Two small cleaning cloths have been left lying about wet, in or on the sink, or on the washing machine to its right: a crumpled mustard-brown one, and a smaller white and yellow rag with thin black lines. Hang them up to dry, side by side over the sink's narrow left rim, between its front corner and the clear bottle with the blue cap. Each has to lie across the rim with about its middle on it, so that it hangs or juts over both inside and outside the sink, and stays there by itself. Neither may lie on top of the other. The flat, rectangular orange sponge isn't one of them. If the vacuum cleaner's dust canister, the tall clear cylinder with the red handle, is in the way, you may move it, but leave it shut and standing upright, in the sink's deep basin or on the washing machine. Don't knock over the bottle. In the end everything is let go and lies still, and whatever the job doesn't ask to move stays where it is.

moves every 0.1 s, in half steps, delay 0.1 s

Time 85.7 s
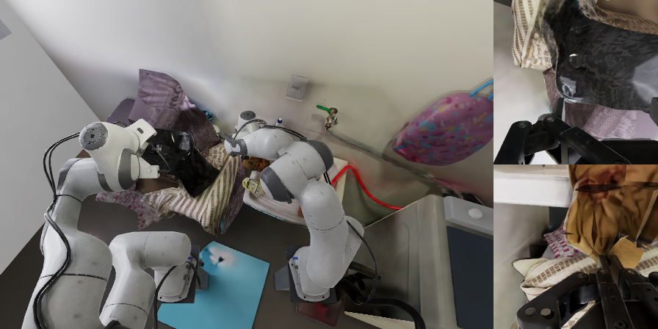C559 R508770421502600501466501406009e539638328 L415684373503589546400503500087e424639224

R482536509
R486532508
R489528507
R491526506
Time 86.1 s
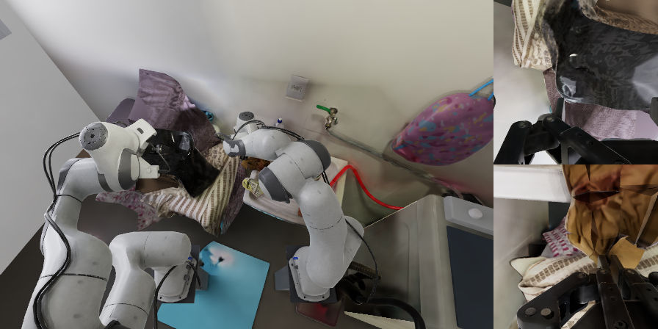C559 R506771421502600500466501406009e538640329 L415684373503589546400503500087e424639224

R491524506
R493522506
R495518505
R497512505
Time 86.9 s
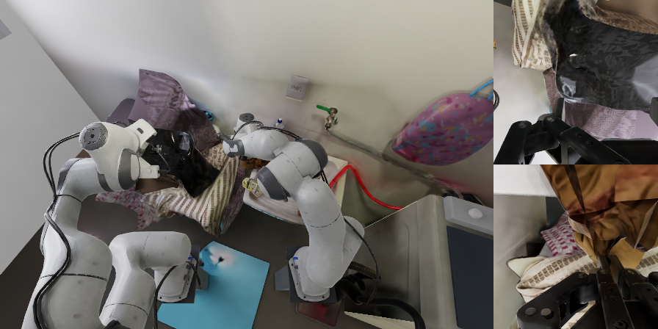C559 R505775422500600500464500407009e537642331 L415684373503589546400503500087e424639224

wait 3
R509496495
R513494494
R516492491
R522490488
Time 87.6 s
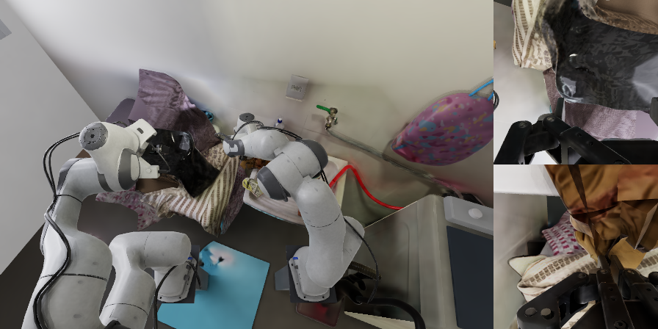C559 R505775423500600500465500406009e537642331 L415684373503589546400503500087e424639224

R527488484
R530486481
R530486481
R528488480
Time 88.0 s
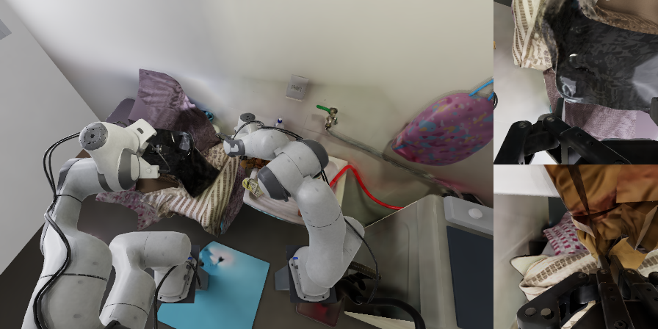C559 R506774423499600501465501406009e537641331 L415684373503589546400503500087e424639224

R526490481
R524492481
R521492484
R520494488
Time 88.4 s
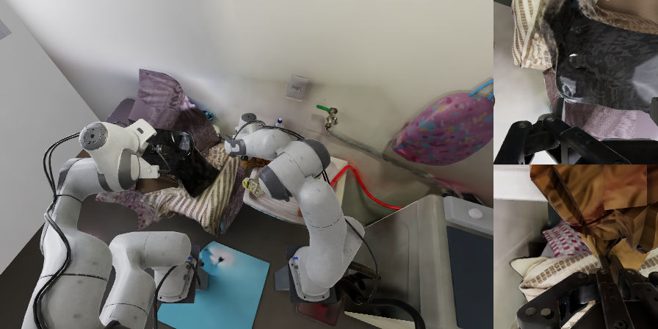C559 R507774422499600501465500406009e538640331 L415684373503589546400503500087e424639224

R516494491
R515496494
R513496494
R514498496
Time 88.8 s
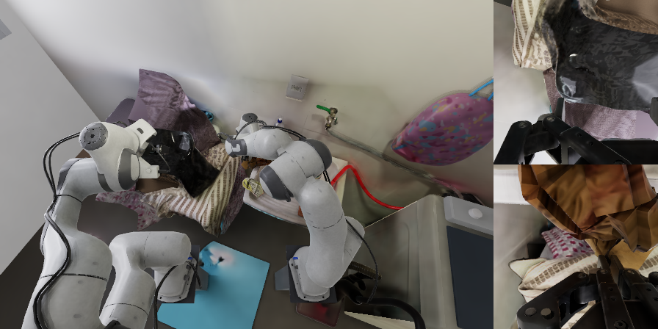C559 R507773421499600500465500406009e539640330 L415684373503589546400503500087e424639224

R512498497
R512498497
R512498499
R510498499
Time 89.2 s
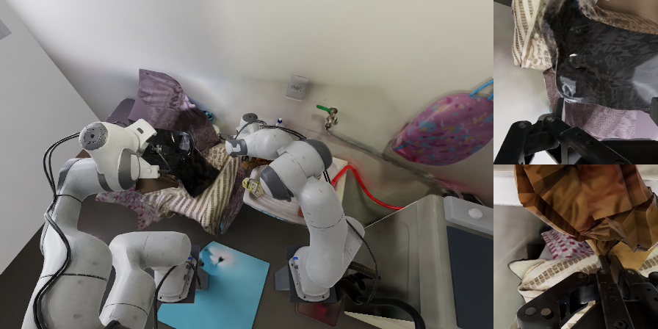C559 R508773421499600500465500406009e539639330 L415684373503589546400503500087e424639224

R510498499
R510498499
R510476499
R508456500
R512436497
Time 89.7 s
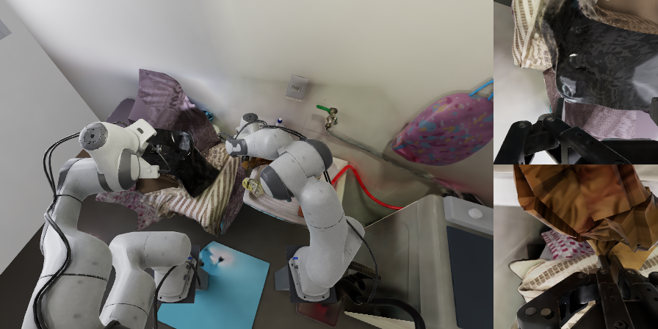C559 R508772421498600500465500406009e539639330 L415684373503589546400503500087e424639224

R512424492
R522418483
R530416475
R537430469
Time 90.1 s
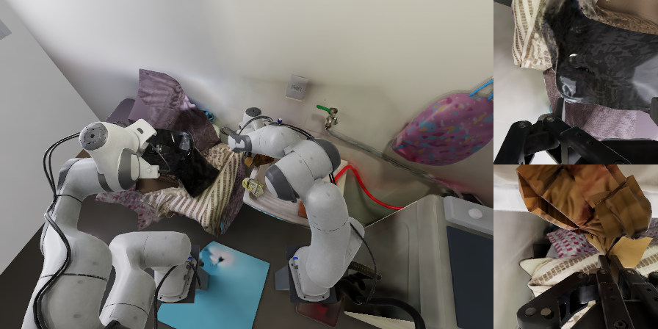C559 R512764422499600501465500406009e543634327 L415684373503589546400503500087e424639224

R539442467
R535456468
R522470473
R518478476
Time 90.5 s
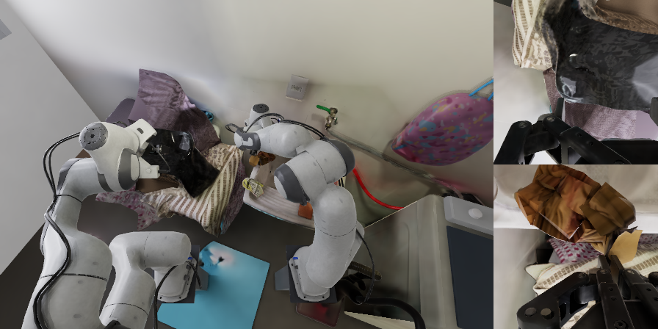C559 R519757419498600501464500407009e548629323 L415684373503589546400503500087e424639224

R516484481
R514486484
R511486487
R509486489
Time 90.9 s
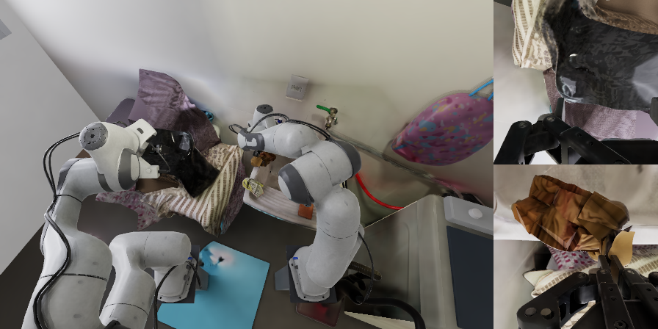C559 R523756416499600499464499407009e551626321 L415684373503589546400503500087e424639224

R510486491
R509486494
R506486498
R499486502
